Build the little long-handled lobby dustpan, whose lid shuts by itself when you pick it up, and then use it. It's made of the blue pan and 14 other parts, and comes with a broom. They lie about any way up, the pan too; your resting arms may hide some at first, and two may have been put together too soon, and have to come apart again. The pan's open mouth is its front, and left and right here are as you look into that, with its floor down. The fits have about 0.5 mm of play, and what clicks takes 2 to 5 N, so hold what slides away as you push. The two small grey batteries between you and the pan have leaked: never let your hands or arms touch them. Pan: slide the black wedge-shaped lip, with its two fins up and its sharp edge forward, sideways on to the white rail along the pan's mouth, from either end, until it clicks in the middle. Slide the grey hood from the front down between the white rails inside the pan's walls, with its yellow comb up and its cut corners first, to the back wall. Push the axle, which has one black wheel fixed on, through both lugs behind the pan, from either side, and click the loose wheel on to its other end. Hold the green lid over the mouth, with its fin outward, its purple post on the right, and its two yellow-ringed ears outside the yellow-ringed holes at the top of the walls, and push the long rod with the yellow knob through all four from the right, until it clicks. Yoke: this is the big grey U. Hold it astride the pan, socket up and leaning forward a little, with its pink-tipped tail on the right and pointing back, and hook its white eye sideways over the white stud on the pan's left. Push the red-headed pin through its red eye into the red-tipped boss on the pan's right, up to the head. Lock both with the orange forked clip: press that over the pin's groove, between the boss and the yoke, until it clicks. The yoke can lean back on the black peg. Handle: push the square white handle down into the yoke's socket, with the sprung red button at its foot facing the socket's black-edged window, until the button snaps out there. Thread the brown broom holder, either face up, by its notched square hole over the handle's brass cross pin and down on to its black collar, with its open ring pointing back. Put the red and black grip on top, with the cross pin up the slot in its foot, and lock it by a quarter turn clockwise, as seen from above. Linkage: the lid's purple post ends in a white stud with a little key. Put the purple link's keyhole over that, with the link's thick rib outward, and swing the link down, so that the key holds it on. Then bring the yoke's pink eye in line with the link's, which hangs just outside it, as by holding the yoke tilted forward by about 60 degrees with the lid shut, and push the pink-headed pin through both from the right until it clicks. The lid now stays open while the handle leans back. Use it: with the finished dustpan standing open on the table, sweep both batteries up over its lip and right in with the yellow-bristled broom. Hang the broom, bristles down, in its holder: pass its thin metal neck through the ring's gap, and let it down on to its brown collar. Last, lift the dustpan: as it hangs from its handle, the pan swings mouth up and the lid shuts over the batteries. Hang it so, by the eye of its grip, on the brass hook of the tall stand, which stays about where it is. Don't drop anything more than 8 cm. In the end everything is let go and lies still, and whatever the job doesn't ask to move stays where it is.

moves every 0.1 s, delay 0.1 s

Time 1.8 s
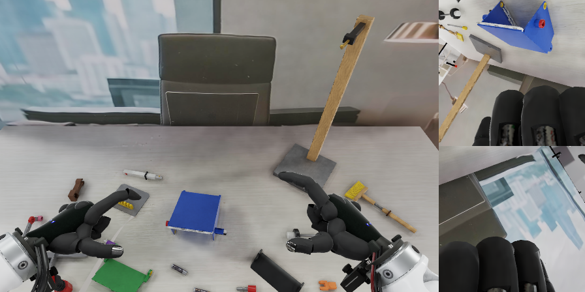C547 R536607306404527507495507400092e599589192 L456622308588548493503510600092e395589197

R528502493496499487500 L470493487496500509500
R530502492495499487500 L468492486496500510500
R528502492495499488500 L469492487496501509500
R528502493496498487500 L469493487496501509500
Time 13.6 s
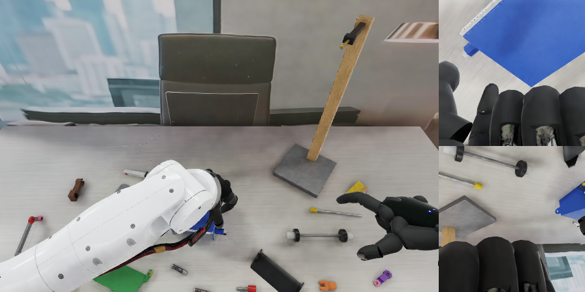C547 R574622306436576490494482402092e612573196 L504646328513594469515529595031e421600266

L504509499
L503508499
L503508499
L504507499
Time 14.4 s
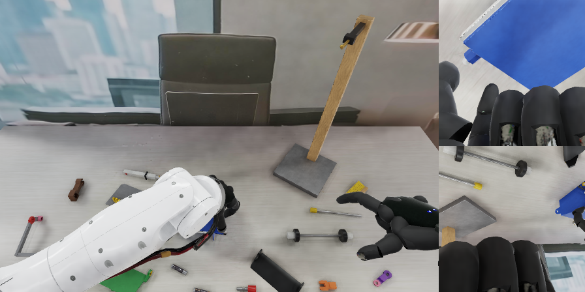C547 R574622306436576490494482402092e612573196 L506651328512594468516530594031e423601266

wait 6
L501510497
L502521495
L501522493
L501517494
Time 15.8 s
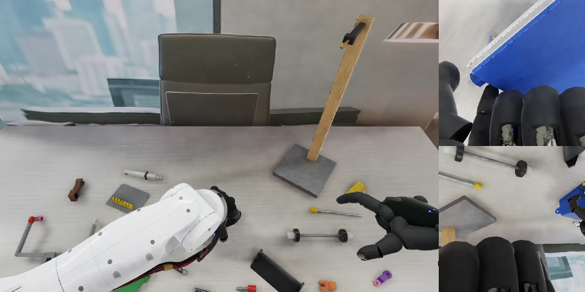C547 R574622306436576490494482402092e612573196 L507661326512594468516530594022e424603264

L500500500501500499492
L500500500501500499492
L500501500500499500492
L498493501499499495492
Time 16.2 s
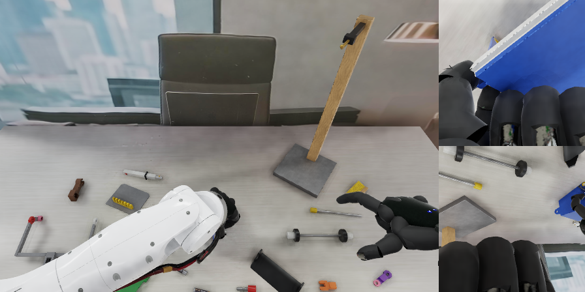C547 R574622306436576490494482402092e612573196 L507661326512594469516529594012e423603263

L496485501498500489492
L493482503498500487492
L492482504498499487492
L493482503498499487492
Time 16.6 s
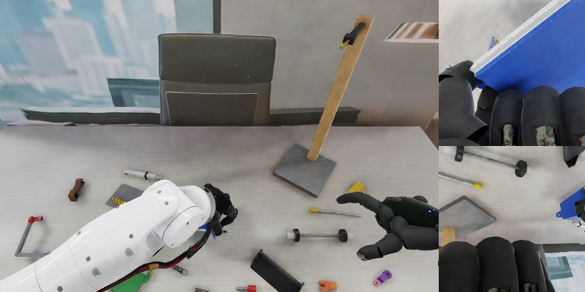C547 R574622306436576490494482402092e612573196 L506656326526590466521530593012e418603260

L493482503499499488492
L493482503499499488492
L493481503498499487492
L495489503499499493492
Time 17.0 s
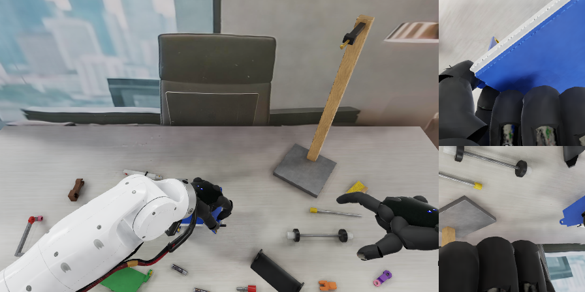C547 R574622306436576490494482402092e612573196 L504648326542583463526528592012e413602256

L496497503
hold
hold
R489505509499504507492 L500492502497498493492
R478511517499507514492 L500485504494495487492
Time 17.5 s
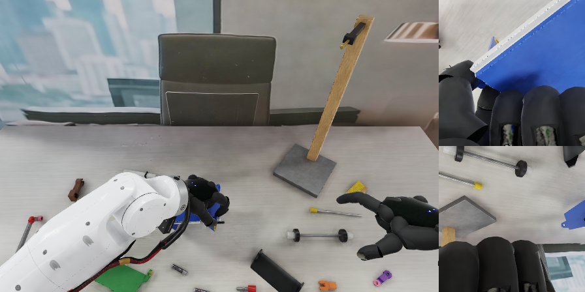C547 R573622307434574491493482402090e612573197 L503646327547580462527528592012e411602255

R483509512499504510500 L497489506497495492492
R483508513499505510492 L496490505496495492492
R477510519499508514492 L498485504494494487492
R483509512499504510500 L497489505496495491492
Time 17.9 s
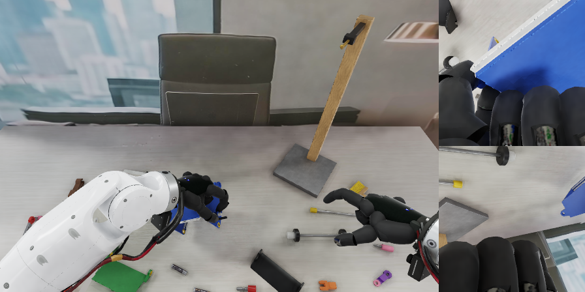C547 R565626312421562497487479403077e613577201 L504640328561568460525531592012e410602252

R483508514499504510492 L497490504496495492492
R477510519499508514492 L498485504494494488492
R482507513499505511500 L497490505496495492492
R482506514500505511492 L498490505496495491492
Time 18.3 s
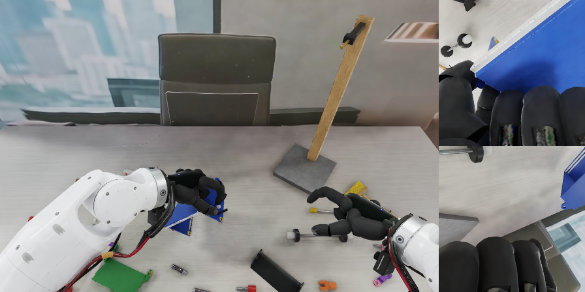C547 R557630318412548502484474405067e610585206 L503635329573556461524533591012e410603249

R478510520499508514492 L500486504494494487492
R481508513499506511500 L498491504496495491492
R481507515500505511492 L498492504496495491492
R477510519499507515492 L499488505494494488492
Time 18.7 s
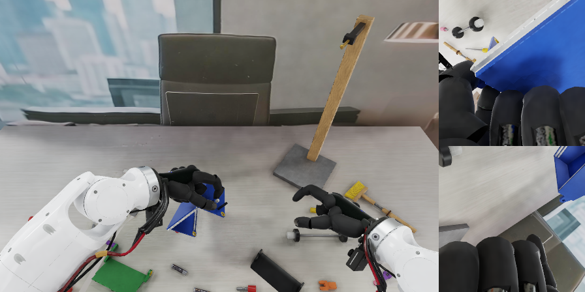C547 R549634323407534509480470407057e604594209 L502631331583542463522536590012e410605247

R481508513499505511500 L498492504496495492492
R481507515499506511493 L498493504496495491492
R477510519499508515492 L499490504493494487492
R480508513499505512500 L499494504495495491492
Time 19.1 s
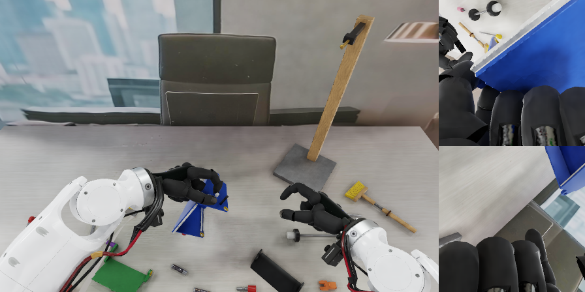C547 R542637330403518517477465409045e595602212 L502627332590526466522540589012e412606244

R480508514499505511492 L499495504496495491492
R477510519499508514492 L499492504494494487492
R479508513499505511500 L498496503496495491492
R479507513499505512493 L498497504495495492492
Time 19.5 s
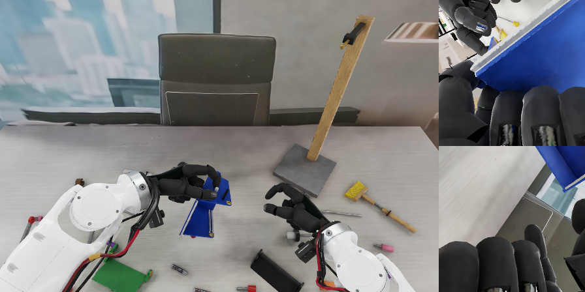C547 R533642335403503525476459412035e584609215 L502624333595510471522543588012e414609240

R479508517499507514492 L499495504494495489492
R479508513499505511500 L499496504496495491492
R483506511499504509493 L499498503496496493492
R486505511499504509492 L499497503496496493492
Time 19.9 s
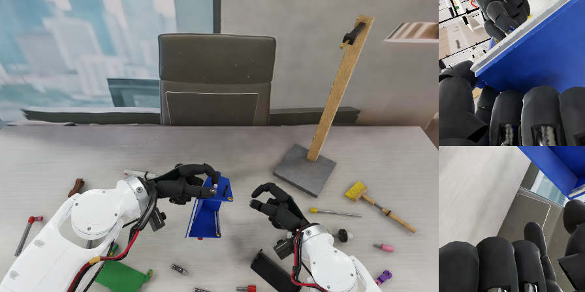C547 R526645340406489532476454414024e575614219 L502622334597496477522545586012e417610238

R485505509499504508500 L499498503497496493492
R488504508500503507500 L499499502498497494492
R490503506500502506500 L499499501498498496492
R493503505499502504500 L499499502498498497492
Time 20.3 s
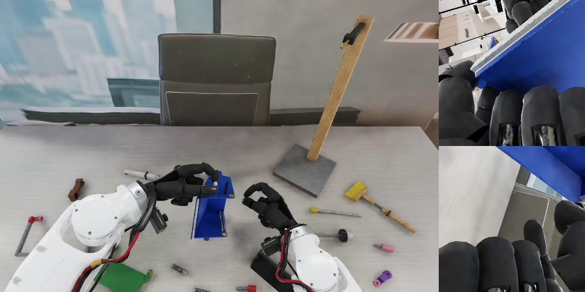C547 R522647344409480537477451416019e569616221 L502622335597487481523547585012e419612236

R495501503 L499497504496496492492
R498500502 L499495505493494487492
R499500501 L499496504492493485492
L499496505492492485492
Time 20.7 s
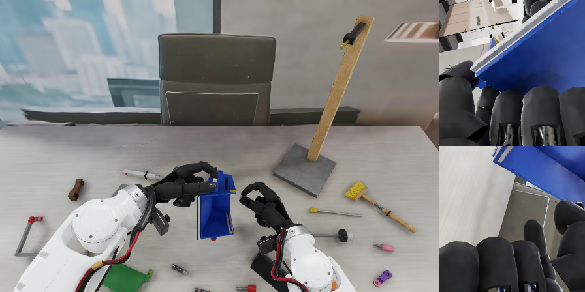C547 R520647345410478538477450417019e567616222 L501620336596473488524549583012e422613234

L499499503496495491492
L499501501499498497492
hold
hold
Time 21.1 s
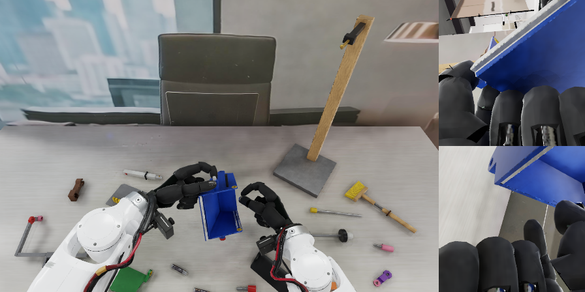C547 R520647345410478538477450417019e566616223 L501620337593463495525551582012e426614231

hold
R494498503
R489497505
R488495506
R490496505501500500500
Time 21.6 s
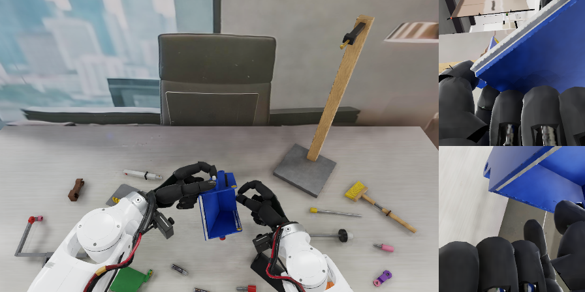C547 R517647346410478539477450417019e565616223 L501619337593462495525551582012e426614231

R492497504
R493498503
R494498503
R493498503
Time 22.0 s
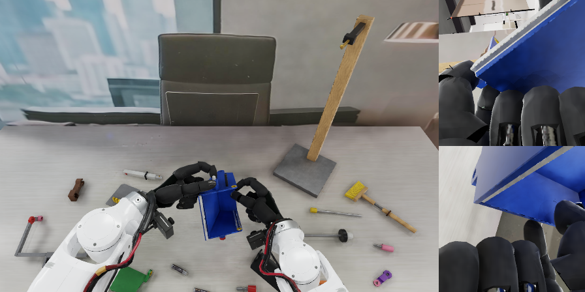C547 R514646348411477538477450416019e563617225 L501619338592462495525551582012e426614231

R493499503
R496499501500500500482
R499500500500500499482
hold
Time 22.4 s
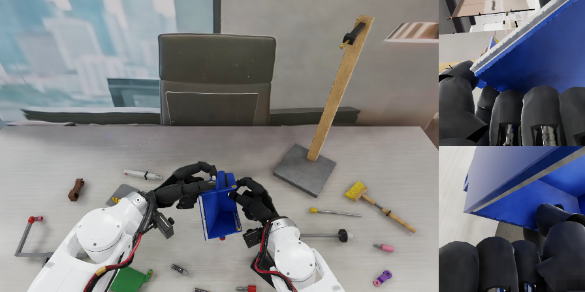C547 R512645348411478539477450417001e562617226 L501619337592462495525551582012e426614231

hold
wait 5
L500501499500500500514
L500502499500500500508
L500502499500500500514
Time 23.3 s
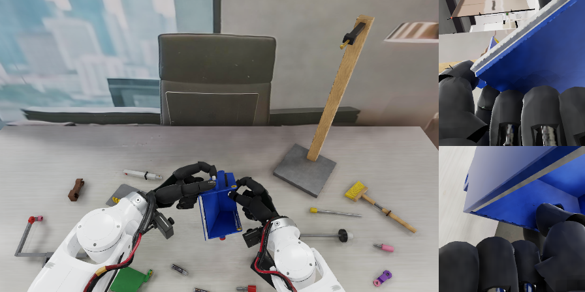C547 R512645348410478539476450416001e562617226 L501619337592462495525551582014e426614231

L500501499500500500510
L500502499500500501505
hold
hold
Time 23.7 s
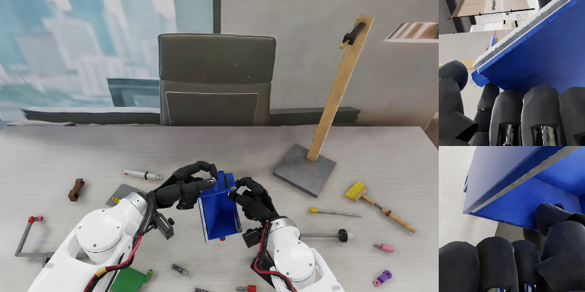C547 R512645348410478539476450416001e562617226 L501620337592462495525551583023e426614231

hold
L495497501
L489493502
L485491502
L486493501
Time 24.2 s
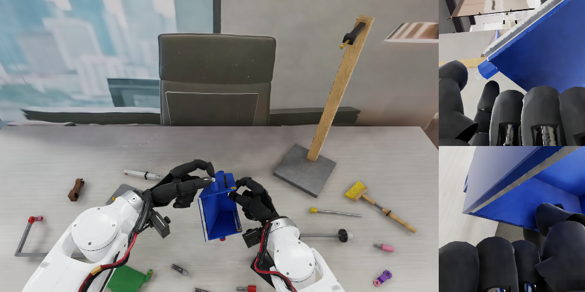C547 R512645348410478539476450416001e562617226 L498618338593462496525551583024e425614230

L488495500
L491496500
L492497501
L493497500
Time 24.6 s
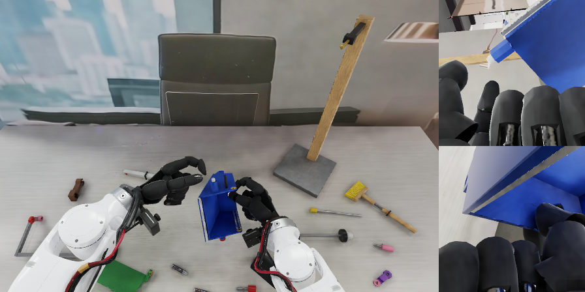C547 R512645348410478539476450416001e562617226 L494616338593463496524551583024e423613230

L493497500
L493497500
L494498500
L497499500
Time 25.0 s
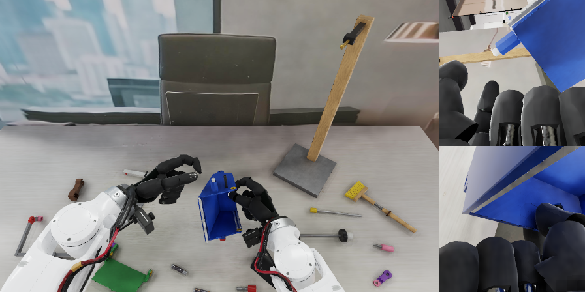C547 R512645348410478538476450416001e562617226 L491615338593463496524551583024e421613230

hold
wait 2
R495499504501497493500 L491502501504501507500
R489498507503494485500 L482505501508501514500
R486495510504493482500 L476504502510501516500
